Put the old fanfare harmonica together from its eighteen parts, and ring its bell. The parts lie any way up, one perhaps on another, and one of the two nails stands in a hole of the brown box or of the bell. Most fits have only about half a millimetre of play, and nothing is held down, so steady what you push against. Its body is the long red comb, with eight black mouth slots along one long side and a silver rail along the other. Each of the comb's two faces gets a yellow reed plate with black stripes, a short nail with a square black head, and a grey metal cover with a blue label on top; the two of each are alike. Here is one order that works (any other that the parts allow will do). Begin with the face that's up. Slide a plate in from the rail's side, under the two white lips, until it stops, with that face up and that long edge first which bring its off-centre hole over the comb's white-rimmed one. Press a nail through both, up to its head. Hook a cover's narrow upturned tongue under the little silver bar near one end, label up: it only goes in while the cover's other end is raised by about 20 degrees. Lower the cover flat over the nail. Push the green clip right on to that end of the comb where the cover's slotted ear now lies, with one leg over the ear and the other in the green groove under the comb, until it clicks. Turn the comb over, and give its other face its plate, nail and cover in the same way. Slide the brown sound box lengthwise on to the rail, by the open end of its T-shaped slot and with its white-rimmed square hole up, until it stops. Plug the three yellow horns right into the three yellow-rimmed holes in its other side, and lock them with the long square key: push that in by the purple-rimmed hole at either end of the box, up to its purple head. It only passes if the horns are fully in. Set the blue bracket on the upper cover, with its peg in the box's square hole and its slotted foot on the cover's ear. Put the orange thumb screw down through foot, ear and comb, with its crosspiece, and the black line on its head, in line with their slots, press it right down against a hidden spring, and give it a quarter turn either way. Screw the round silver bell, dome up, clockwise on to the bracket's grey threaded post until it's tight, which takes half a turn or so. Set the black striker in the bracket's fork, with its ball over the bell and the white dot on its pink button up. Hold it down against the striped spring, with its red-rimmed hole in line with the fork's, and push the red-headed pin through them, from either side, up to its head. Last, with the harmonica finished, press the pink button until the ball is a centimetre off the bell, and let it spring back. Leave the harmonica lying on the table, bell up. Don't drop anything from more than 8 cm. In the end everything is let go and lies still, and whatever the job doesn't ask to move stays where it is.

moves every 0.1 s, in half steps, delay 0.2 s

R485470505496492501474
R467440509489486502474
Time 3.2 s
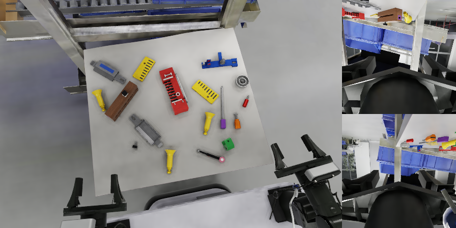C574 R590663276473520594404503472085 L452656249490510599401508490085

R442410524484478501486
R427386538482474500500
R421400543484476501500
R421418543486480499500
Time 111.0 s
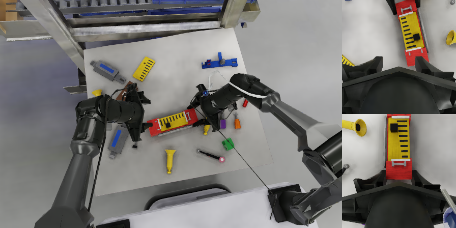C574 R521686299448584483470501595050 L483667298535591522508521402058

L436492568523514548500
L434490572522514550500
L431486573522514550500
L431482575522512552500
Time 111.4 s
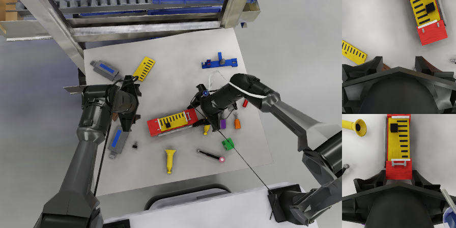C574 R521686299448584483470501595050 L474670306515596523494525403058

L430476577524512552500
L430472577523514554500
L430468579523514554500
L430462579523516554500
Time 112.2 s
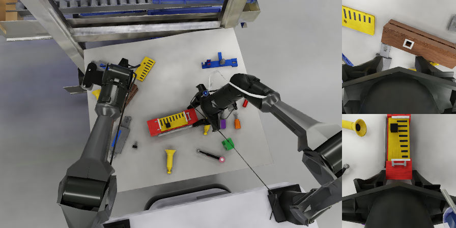C574 R521686299448584483470501595050 L455675324471591530471521407058

L443444578520516558500
L456440560519514545500
L462438555517514543500
L466436554517514543500
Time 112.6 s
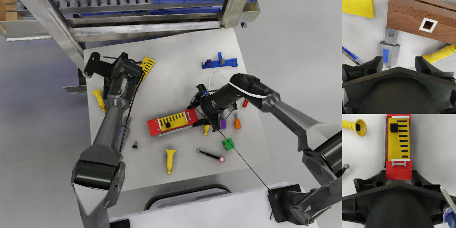C574 R521686299448584483470501595050 L448678333453582533462515409058

L466436554517514543500
L474432544517514534500
L478434538516512530500
L480434535517512528500
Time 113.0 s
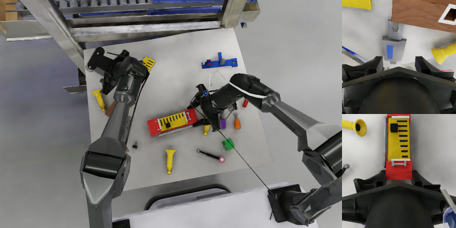C574 R521686299448584483470501595050 L445680337444575534457509410058

L482436535517512528500
L483436533515512528500
L483434533515512526500
L483432533515514526500
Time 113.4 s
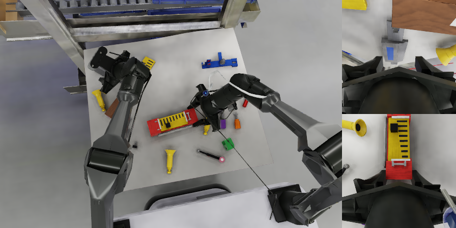C574 R521686299448584483470501595050 L443682339440572534456506411058

L483430531515512526500
L487426530516512522500
L490422529517512518500
L490418527517512518500
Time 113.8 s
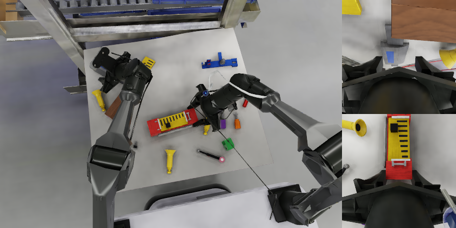C574 R521686299448584483470501595050 L442685340437570534454502411058

L490416527517512516500
L490416527517512516500
L490416527517510516500
L491424523517510516500
L492440517514508513500
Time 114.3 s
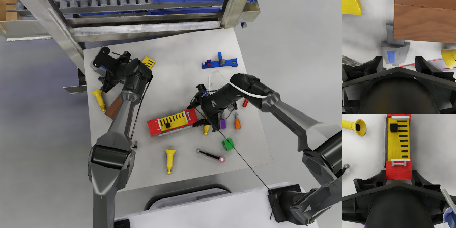C574 R521686299448584483470501595050 L442682341436568536454503411058

L494464511508506510500
L495490503501502506500
L498506500
L498508498
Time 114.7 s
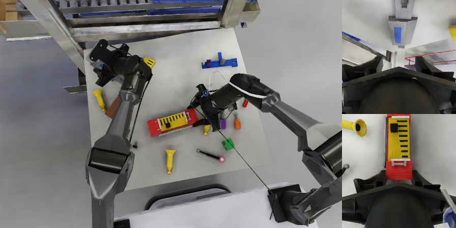C574 R521686299448584483470501595050 L441674344434562543450507414058

L500508498
L500508500
L500508500
L500506500
hold
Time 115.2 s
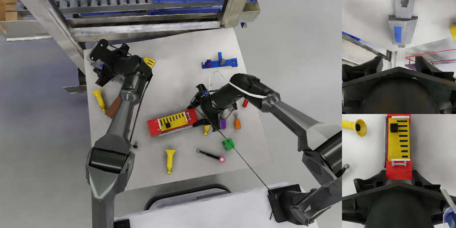C574 R521686299448584483470501595050 L441675344434562542450506414058

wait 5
L494516499497500497500
L490534500491502496500
L492532500493502496500
L494536499491500496500
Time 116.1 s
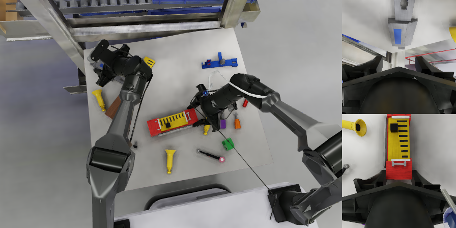C574 R521686299448584483470501595050 L441676344434562542449504414058

L491534496493498496500
L491536496491498496500
L491534496493498494500
L490526498495498495500
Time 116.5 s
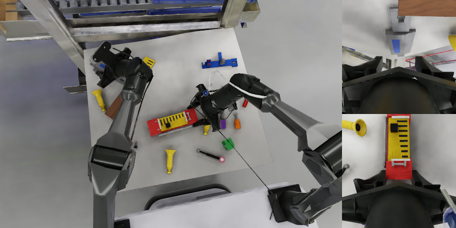C574 R521686299448584483470501595050 L441681344435564540448500414058

L490522500
L489520502
L489522502
L487522503
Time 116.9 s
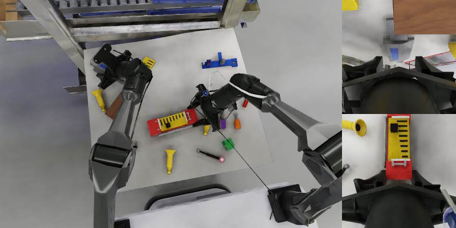C574 R521686299448584483470501595050 L441684343435566538449498414058

L489516502
L491512504502498498500
L493510505504498499500
L493508505
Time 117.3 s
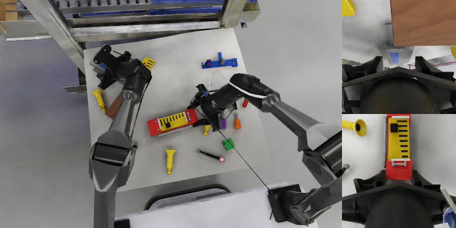C574 R521686299448584483470501595050 L441686344435566538448498415058

L493506503
L494504501
L494504501
L494504499
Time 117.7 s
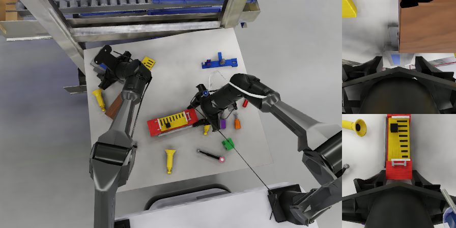C574 R521686299448584483470501595050 L440687344435565539448499414058

L494504499
L494504499
L494504499
hold
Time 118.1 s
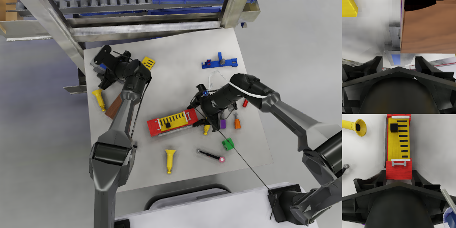C574 R521686299448584483470501595050 L440687345435566539449500414058

hold
hold
hold
hold
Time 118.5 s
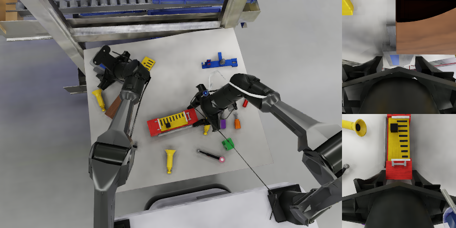C574 R521686299448584483470501595050 L440687344435566539449500414058

L504500501500500500460
L504500501500500500460
L504500501500500500460
L504500501500500500460
L504500501500500500460
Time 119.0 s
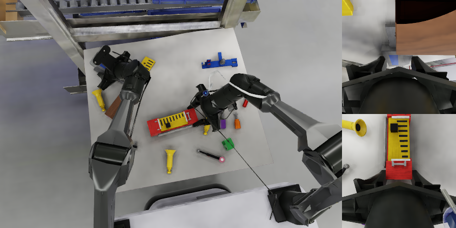C574 R521686299448584483470501595050 L440687344435566539449500414044

L504500501500500500460
hold
hold
L504464501500504500490
L508428502500506498490
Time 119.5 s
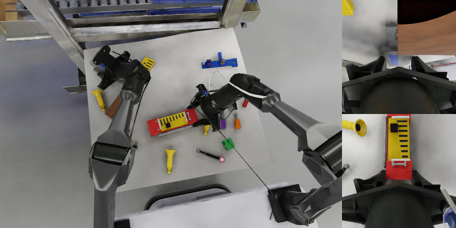C574 R521686299448584483470501595050 L440687345435566539449500414044

L520418494491518496490
L534414485483530494490
L541432478477538493490
L546454475475540495490
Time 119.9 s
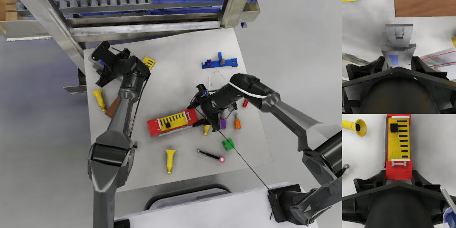C574 R521686299448584483470501595050 L441679344439568540443496418044

L549474474473542494490
L551486472471544494490
L553488472473546494490
L555488471475546493490
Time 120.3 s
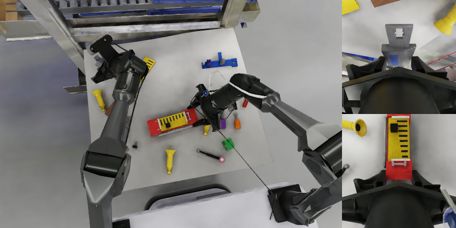C574 R521686299448584483470501595050 L447674340449576540427486433044

L558488469477546493490
L560490470479548491490
L560492470479548491490
L562494470482550490490
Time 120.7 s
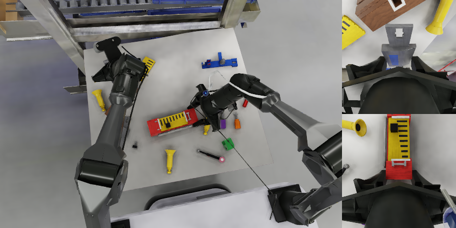C574 R521686299448584483470501595050 L453672334459583538414478455044

L564494471484550488490
L566496469484550488490
L567496471486550487490
L569496472489550485490
